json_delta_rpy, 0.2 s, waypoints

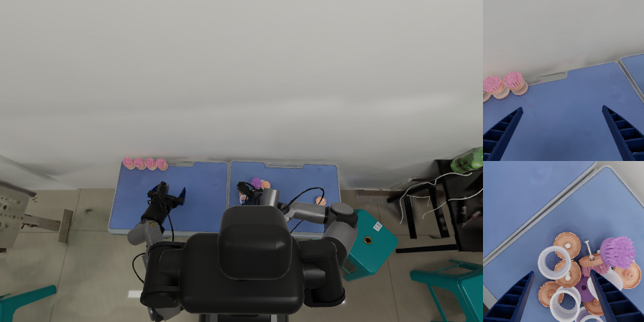R 303 -35 101, 31 28 -91, 74 -67 5, 72. L 342 323 183, 80 -19 -56, -24 -97 -1, 102. Camera 19 -4 1364, 36 0 -93, -1 -100 -1

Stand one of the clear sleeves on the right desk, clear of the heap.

{"right": {"position": {"x": -7.0, "y": 5.5, "z": -0.1}, "rotation": {"roll": -0.5, "pitch": -0.5, "yaw": 0.4}, "grip": 0.71}}
